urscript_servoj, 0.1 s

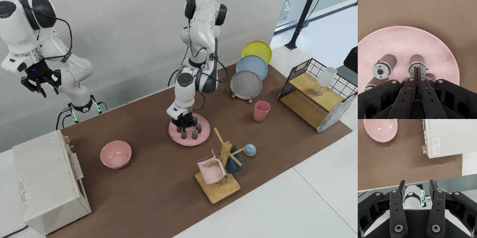R joints 11 -38 -17 -115 -11 78 7, 318 -500 410, 0 0 -100, -16 -99 0, 44. L joints -25 25 -21 -98 10 122 -14, 518 -1 74, 0 0 -100, -52 -85 0, 0. Camera 1169 -395 1100, -55 31 -78, 49 87 0
servoj([0.1939, -0.6653, -0.2902, -2.0055, -0.1902, 1.3531, 0.1152]) # right
rq_move(126) # right
servoj([-0.4422, 0.4345, -0.3623, -1.7048, 0.1764, 2.1247, -0.2501]) # left
rq_move(255) # left

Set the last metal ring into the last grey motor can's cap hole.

rq_move(127) # right
servoj([-0.4423, 0.4266, -0.3637, -1.6943, 0.1748, 2.1034, -0.2478]) # left
